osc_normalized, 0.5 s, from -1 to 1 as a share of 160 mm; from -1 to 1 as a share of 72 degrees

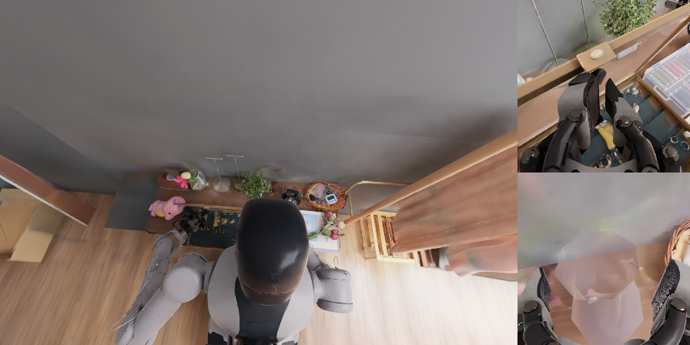R 508 -164 116, 96 -17 -22, -19 -98 -6, 108. L 296 307 241, 80 -55 -25, -57 -82 0, 0. Camera 19 18 1316, 45 3 -89, 9 -100 1

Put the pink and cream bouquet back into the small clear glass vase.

[-0.212, -0.318, 0.509, 0.591, -0.103, -0.030, -0.80, 0.000, 0.000, 0.000, 0.000, 0.000, 0.000, 1.00]
